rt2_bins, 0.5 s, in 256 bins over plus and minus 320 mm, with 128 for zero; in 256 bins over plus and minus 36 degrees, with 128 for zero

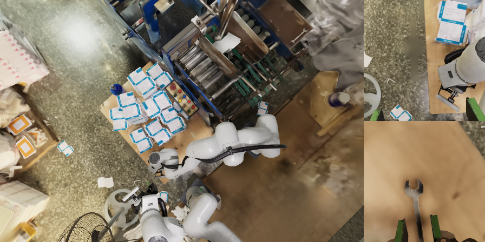R 352 288 24, -17 11 -98, 59 81 -1, 30. L 342 387 475, 46 1 -89, -3 -100 -3, 88. Camera 380 50 1466, 5 -6 -100, -74 -68 0

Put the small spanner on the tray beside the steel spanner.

0 127 128 124 128 129 127 255 128 128 128 128 128 128 0
